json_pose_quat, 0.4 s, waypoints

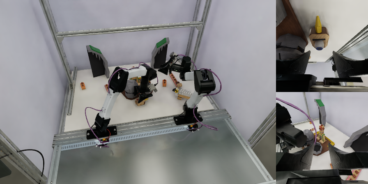R 336 -176 236, 52 85 4, 85 -52 1, 49. L 211 23 74, -7 13 -99, -98 -19 4, 83. Camera -687 178 999, 72 -13 -69, -18 -98 0
{"right": {"position": [0.336, -0.176, 0.236], "rotation": [0.350, -0.602, -0.343, -0.630], "gripper": 0.049}, "left": {"position": [0.211, 0.023, 0.074], "rotation": [0.027, -0.768, 0.637, 0.066], "gripper": 0.083}}

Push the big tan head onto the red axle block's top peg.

{"right": {"position": [0.340, -0.180, 0.236], "rotation": [0.341, -0.607, -0.335, -0.635], "gripper": 0.050}, "left": {"position": [0.222, -0.004, 0.081], "rotation": [0.002, -0.769, 0.639, 0.002], "gripper": 0.084}}
